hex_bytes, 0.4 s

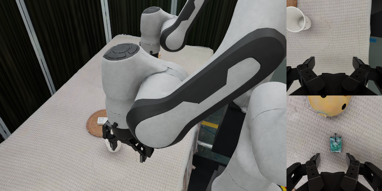R 34 614 837, 0 100 0, 100 0 5, 58. L -40 523 346, 0 100 -1, 90 0 -43, 85. Camera 692, 0 66 75, 100 -1 0

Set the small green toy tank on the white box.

86686C80A800800800520800800800800800800000
